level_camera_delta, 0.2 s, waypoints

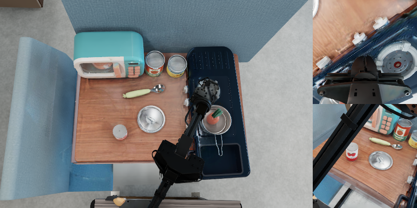R 202 856 239, 4 100 -1, 53 -2 85, 0. Camera 911, 6 96 26, 100 -6 0

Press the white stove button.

R504480501501502499541
